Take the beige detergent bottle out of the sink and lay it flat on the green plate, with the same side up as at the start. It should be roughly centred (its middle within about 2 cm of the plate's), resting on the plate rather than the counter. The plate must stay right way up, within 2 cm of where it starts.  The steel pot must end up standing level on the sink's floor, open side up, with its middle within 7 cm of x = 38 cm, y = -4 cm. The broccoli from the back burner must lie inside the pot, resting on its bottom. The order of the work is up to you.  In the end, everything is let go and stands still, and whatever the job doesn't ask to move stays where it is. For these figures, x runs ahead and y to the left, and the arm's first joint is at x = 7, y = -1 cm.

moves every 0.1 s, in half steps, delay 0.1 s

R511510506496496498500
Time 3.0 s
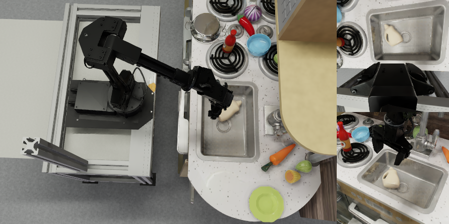C574 R533703315508598519509480598050

R518522505492494494500
R539540516492486489500
R555560525496480486500
R564572532500474487500
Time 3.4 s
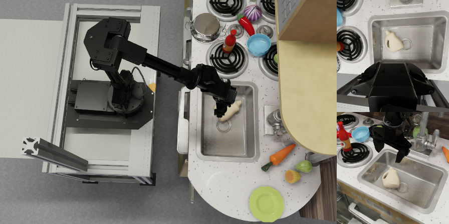C574 R539707317514598516502484599050

R568576534503472486500
R568578534506474489500
R564580529506474494500
R548578521501482498500
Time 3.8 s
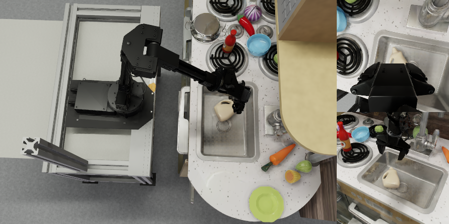C574 R553720324521595522480482596050

R533576515497490501500
R518564509494496503500
R509554505492500502500
R504536500
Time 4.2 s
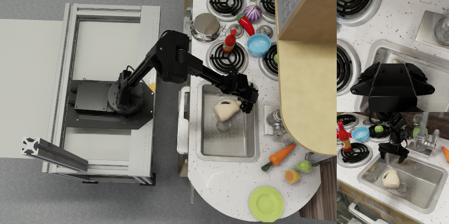C574 R560733327520596522473484595050

R501526498
R499514497
R498508495
R500504496
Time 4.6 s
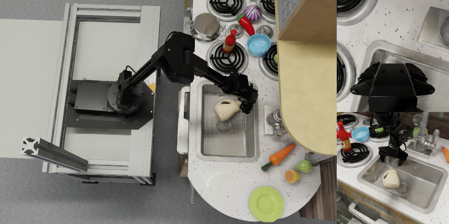C574 R561736328519596521473485595050

R500504496
R497504496
R497504496
R497504496
R497504496
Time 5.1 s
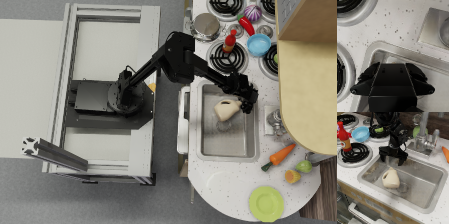C574 R561737328520596520473485595050

hold
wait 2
R497510496
R497518496
R494536494
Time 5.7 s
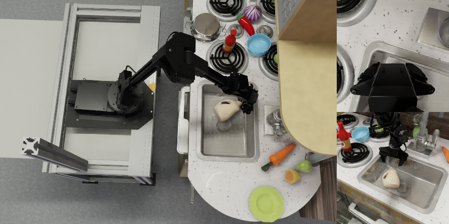C574 R562738328521596520473486595050

R489552494
R483548493
R480538494
R483516493
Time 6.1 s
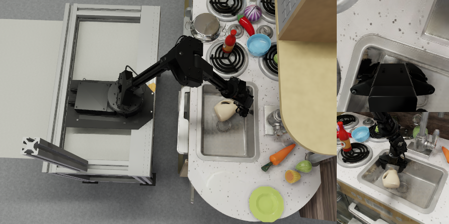C574 R561745327521596520471486595050

R482504491
R487498491
R493496492
R498496495
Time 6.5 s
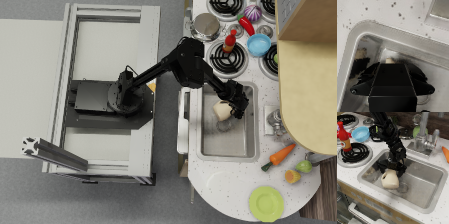C574 R557748327519596520472486595050

R498498495
R498498495
R497498496
hold
hold
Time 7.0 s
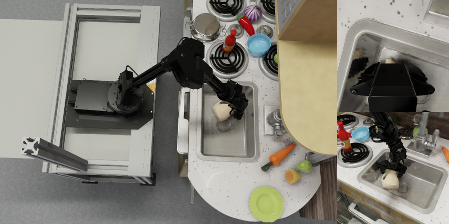C574 R557748326519596520472486595050

hold
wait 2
R503500499500500500495
R502498501500498500495
R500500500500500500495
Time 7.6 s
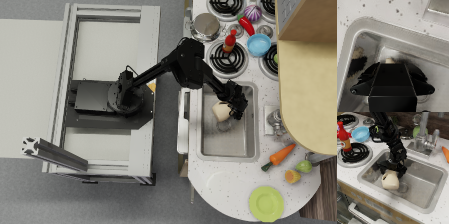C574 R556748326518596520472485595050

R502498501500500500505
hold
R500490500
R501480498
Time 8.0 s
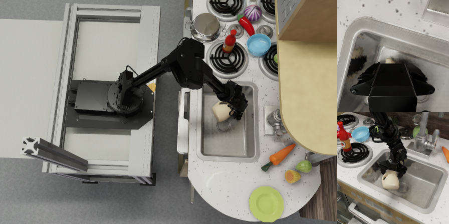C574 R556748326519596520472485595049

R503454495
R498436495
R500418496
R500412496
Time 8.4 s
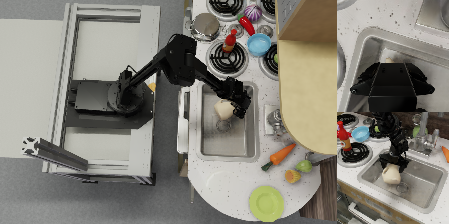C574 R557739325519596520473486595049

R500424496
R502436496
R504454497
R504468497
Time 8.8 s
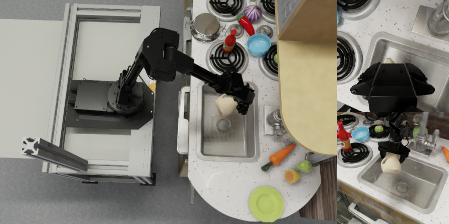C574 R556726324519596520473485595049

R501484498
R501494498
hold
hold
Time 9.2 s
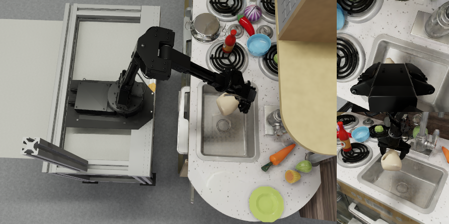C574 R556723324519596520472486595049

hold
hold
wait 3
R502498483500504500500
R504496466500508500500
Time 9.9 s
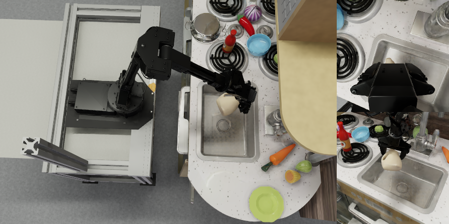C574 R556723324519596520473486595049

R509494428500516500500
R513494403500522500500
R514494385500526500500
R514494380500526500500
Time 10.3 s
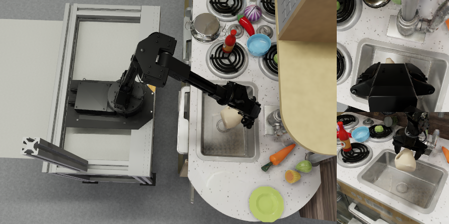C574 R559719310524596517485486598049

R511498381499526502500
R512498380499528502500
R513500382502528501500
R516500381502530501500
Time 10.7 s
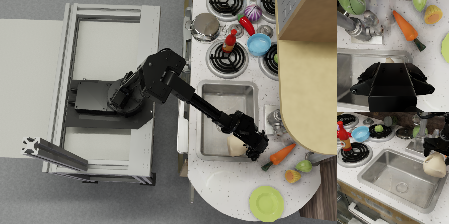C574 R563717287526596512501487599049

R522504382501536503500
R529506386499540502500
R540510392500544500500
R546512393502546501500
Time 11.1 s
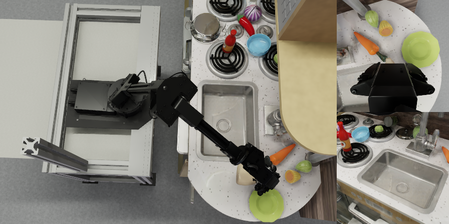C574 R569715263529596505528487595049

R548526406502542501500
R544538413502540501500
R529560450503522504500
R516574479501506503500
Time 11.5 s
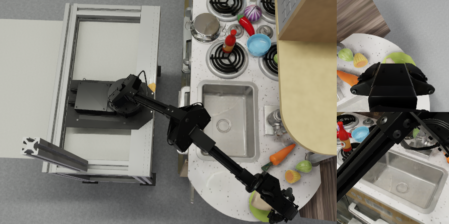C574 R578717245530595497554486583049

R505560496
R503542499
R504524500
R504518500
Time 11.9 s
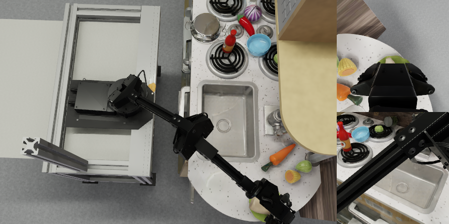C574 R578727243527596498555486582049

R504514502
R504508502
R505506503
R503506504
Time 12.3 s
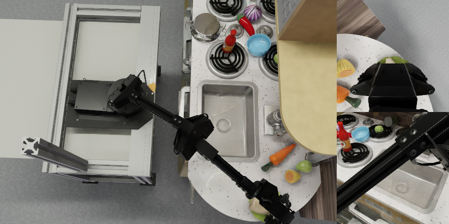C574 R579728243527596498556486582049

R504506502
R502506501
R501506503
hold
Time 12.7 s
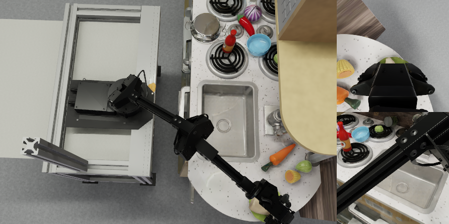C574 R579729243527596498556486582049

hold
R500500500500500500514
hold
hold
hold
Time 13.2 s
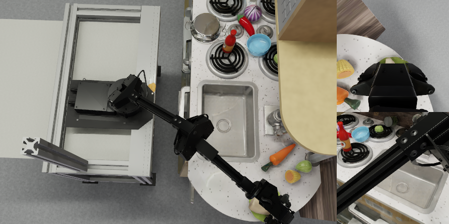C574 R579729243527596498556486582050

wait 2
R503490499500500496500
R506480497499500493500
R501450503499500488500
R492428507500500484500
R456424531499500486500
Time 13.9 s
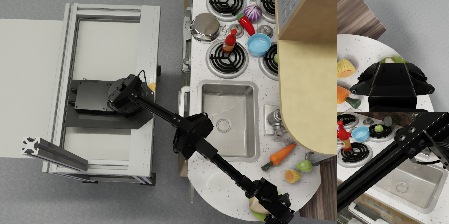C574 R579726244530595498555484582050

R423436554496502491500
R412458580496500498500
R421462589494496499500
R432468597488492501500
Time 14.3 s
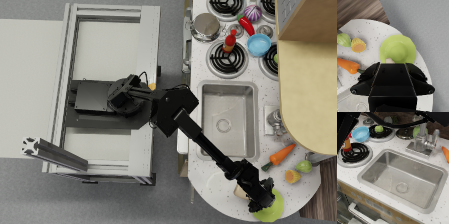C574 R565718254534594495555484582050

R439474606487490502500
R445478616489486503500
R444480613489488503500
R446482609490490502500
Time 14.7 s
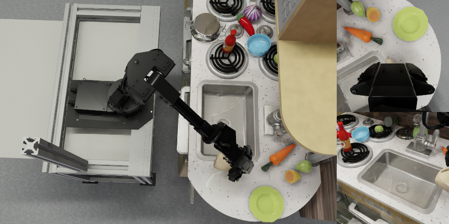C574 R552715274532594491550492586050

R449484613491488500500
R452486615492488498500
R452490615493488496500
R454492616494486494500
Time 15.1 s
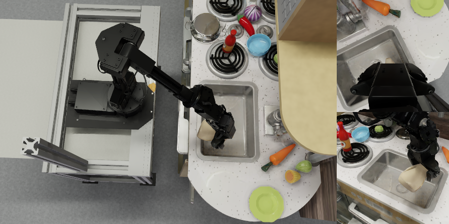C574 R541713295531594486546498589050

R455494619494486494500
R457496620494484494500
R457498620497482494500
R456500621497484494500
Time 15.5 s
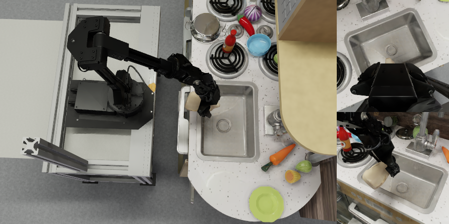C574 R533712317536592484542499591050

R456500621497484494500
R453502622497482494500
R454502620497482494500
R452504620496482495500
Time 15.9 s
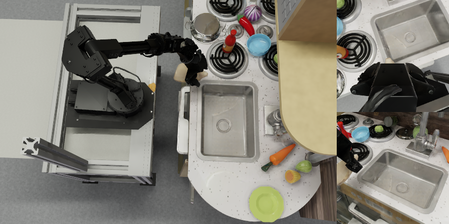C574 R525712337541590485538498592050

R455506619496484495500
R459512619495484493500
R462518614495486493500
R470530607494486494500
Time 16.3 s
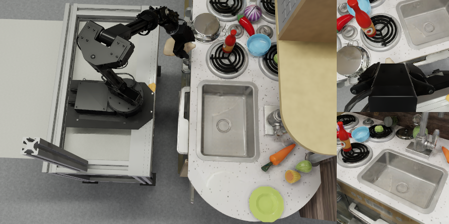C574 R516714363547587488530497595050

R479536602495488493500
R491546588493492492500
R496548580495492493500
R498544563494494494500
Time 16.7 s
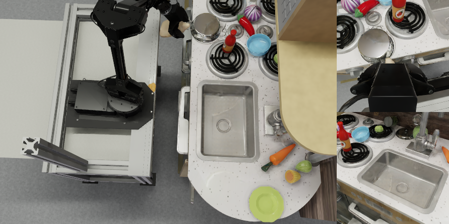C574 R513720382553584490524497597050

R498536551496496495500
R499524536
R498516524497498496500
R499506511
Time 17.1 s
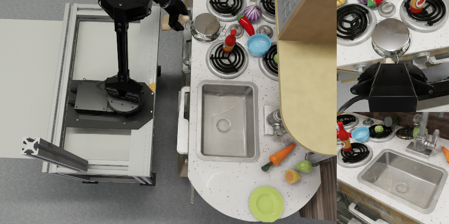C574 R514727392555583490521498598050

R498502504
hold
hold
R497500501498502499495
R497500501498502499495
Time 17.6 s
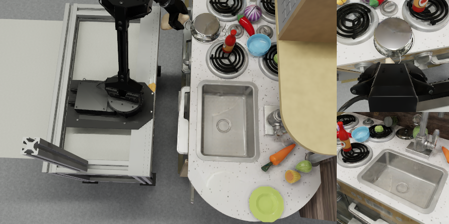C574 R514727393556582489521499598050

R499498502500500500495
R498500499500500500505
hold
R500490496
R501480489
R501460478503498504500
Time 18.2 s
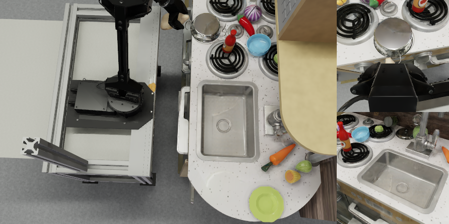C574 R513727393556582489521499598049

R502444467506496506500
R516440445511496506500
R529448425512494507500
R540460408513496509500
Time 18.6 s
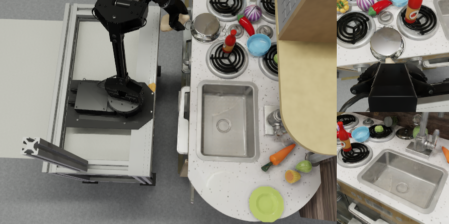C574 R513719387555583492516499599049

R545466404512498511500
R549480399512500511500
R551488400513500509500
R552498399509502509500
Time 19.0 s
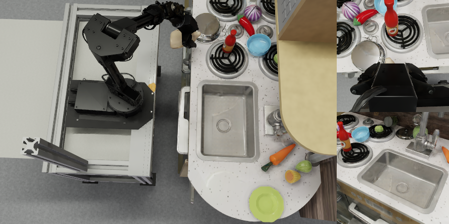C574 R522713367547588502508493599049

R553506397507504508500
R553510397507504508500
R551512396507504508500
R552514394505506507500
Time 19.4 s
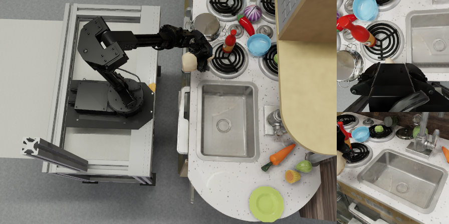C574 R532715349539592508503490599049

R552516394505506507500
R549520395504506509500
R554516395502506508500
R548522397502504510500
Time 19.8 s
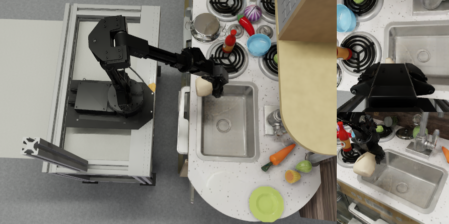C574 R542717331535593512501487599049

R546526402503504511500
R543536412502504510500
R541544420501502507500
R532556436501502507500
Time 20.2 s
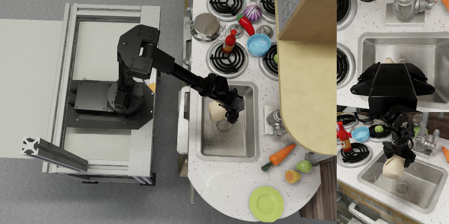C574 R551722314529595512500488599049

R528564443502504505500
R523568458502502505500
R521564466
R516556474
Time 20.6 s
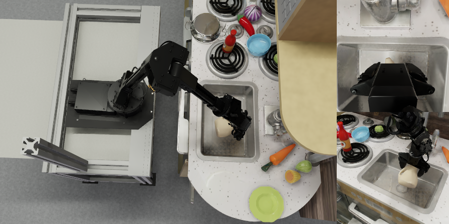C574 R556733306524596513500486599049

R509548482
R505538487
R506530489
R506518489
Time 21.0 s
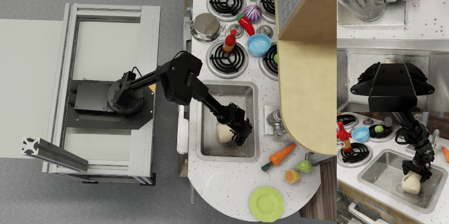C574 R559743304523596514500486599049

R503512490
R502506492
R502502492
R503500490
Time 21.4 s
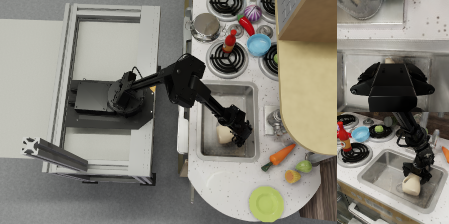C574 R559745303523596514500486599049

R500502491
R502500492
R502500492
R501500494
hold
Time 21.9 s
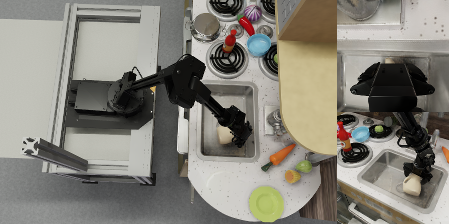C574 R559745303524596514501486599049

hold
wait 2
R503502499500500500508
R505504503
R510506503
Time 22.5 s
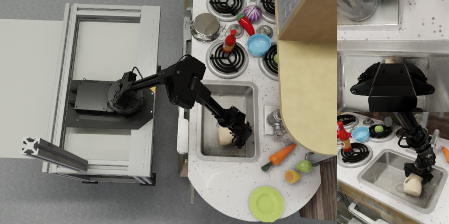C574 R560745302524596513501486599049

R513506505
R512504507
R510502507
R507502508
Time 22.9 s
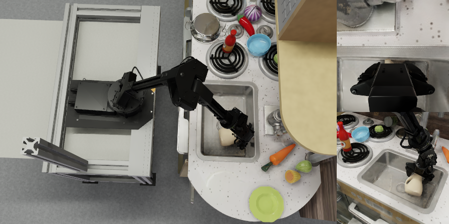C574 R562746301525596513502486599048

R501502507
R501502507
R500502509
R498502508
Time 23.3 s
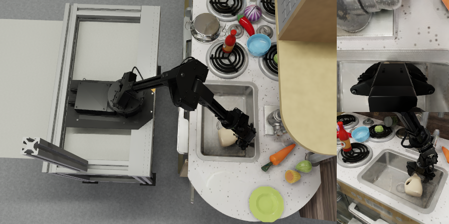C574 R563746301526596513503486599048

R500500509
R499500506
R497502505
R498502504
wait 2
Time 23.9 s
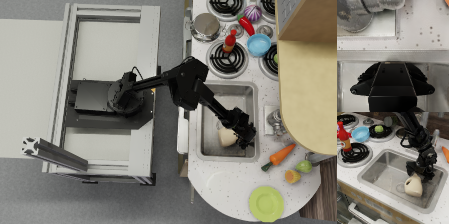C574 R563746302526596513503486599048

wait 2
R498502499500498500514
R496504498500496500500
R494508499500494500500
R492510498500492500500
